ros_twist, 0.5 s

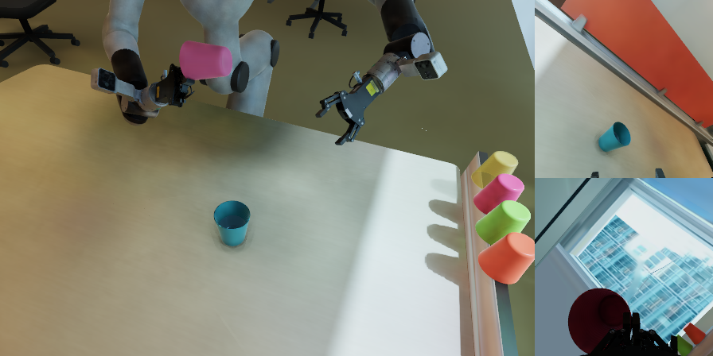R 405 123 287, 27 77 58, 70 26 -66, 3. L 357 424 225, 83 -42 -37, -3 -70 72, 69. Camera 919 454 619, -67 -19 -72, -33 94 5

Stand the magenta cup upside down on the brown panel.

right_twist: {linear: {x: 0.000, y: 0.000, z: 0.000}, angular: {x: 0.00, y: 0.00, z: 0.00}}
right_gripper: {position: 0.000}
left_twist: {linear: {x: -0.039, y: -0.335, z: 0.178}, angular: {x: -0.98, y: -0.34, z: -0.55}}
left_gripper: {position: 0.069}
